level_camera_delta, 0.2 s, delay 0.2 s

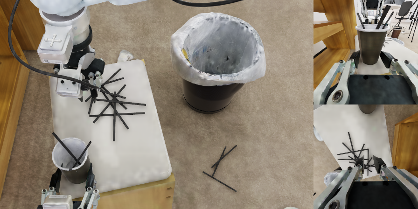R -142 660 412, -1 100 -6, -99 0 11, 26. L -154 682 268, 0 23 97, 100 0 0, 56. Camera 1138, 0 86 52, 100 0 0

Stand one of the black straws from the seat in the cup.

R500500500500500500488 L500500500500500500495
